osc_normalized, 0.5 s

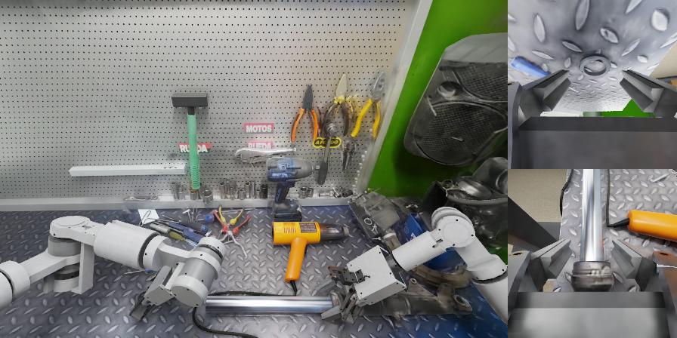R 425 -181 44, 1 62 -78, 100 -1 0, 60. L 456 296 28, 17 63 -76, -96 26 1, 72. Base. Camera 103 -1 681, 83 0 -56, 0 -100 0

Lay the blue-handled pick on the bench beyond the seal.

[0.001, -0.085, 0.327, 0.000, 0.000, 0.000, -0.62, 0.298, -0.067, 0.333, -0.283, 0.009, 0.182, -1.00, 0.000, 0.000, 0.000]
